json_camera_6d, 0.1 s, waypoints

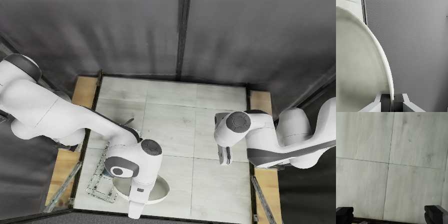R 218 129 927, 1 35 94, -4 -94 35, 78. L -117 336 838, -23 80 55, -10 54 -83, 4. Camera 1234, 2 -34 -94
{"right": {"position": [0.218, 0.129, 0.927], "rotation": [-0.999, 0.041, -0.005, -0.040, -0.936, 0.350], "gripper": 0.078}, "left": {"position": [-0.117, 0.336, 0.838], "rotation": [0.968, 0.247, 0.048, -0.097, 0.542, -0.835], "gripper": 0.004}}

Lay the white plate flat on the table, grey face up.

{"right": {"position": [0.218, 0.129, 0.927], "rotation": [-0.999, 0.042, -0.005, -0.040, -0.936, 0.350], "gripper": 0.078}, "left": {"position": [-0.075, 0.318, 0.881], "rotation": [0.965, 0.259, 0.032, -0.126, 0.570, -0.812], "gripper": 0.000}}
